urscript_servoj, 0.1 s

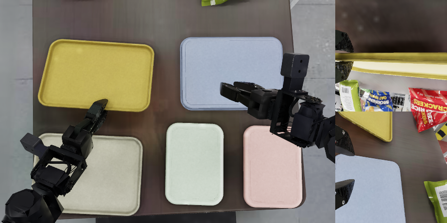R joints -34 -57 66 -95 -101 21 -14, 454 -180 -19, 46 44 -77, 10 -89 -45, 43. L joints 4 33 -34 -82 129 2 -2, 425 155 -96, 75 -41 -52, 55 -5 84, 13. Camera 300 -8 851, 10 -1 -99, -4 -100 1
servoj([-0.5851, -1.0003, 1.1504, -1.6611, -1.7616, 0.3739, -0.2464]) # right
rq_move(138) # right
servoj([0.0784, 0.5708, -0.5929, -1.4311, 2.2442, 0.0291, -0.0312]) # left
rq_move(218) # left

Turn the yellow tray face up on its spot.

servoj([-0.5672, -1.0366, 1.1772, -1.5500, -1.6575, 0.3503, -0.1188]) # right
rq_move(136) # right
servoj([0.0363, 0.5452, -0.6061, -1.3770, 2.2655, 0.0372, 0.0418]) # left
rq_move(255) # left
